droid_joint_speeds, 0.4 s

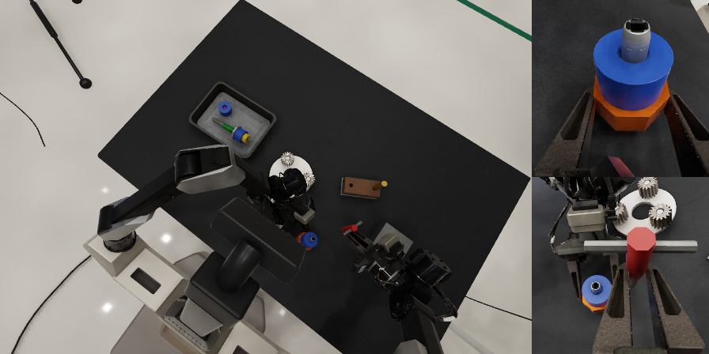R joints -4 83 -51 0 64 -39, 340 -181 164, 24 89 -38, 89 -36 -28, 15. L joints -46 126 -82 -8 -44 38, 269 -115 33, -31 -88 -35, -93 20 31, 50. Camera 208 -21 855, 18 13 -98, 59 -80 0

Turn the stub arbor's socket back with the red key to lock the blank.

[0.27, -0.06, 0.29, -0.29, -0.27, 0.41, 1.00, 0.02, 0.19, -0.59, 0.82, -0.19, 0.29, 0.90]
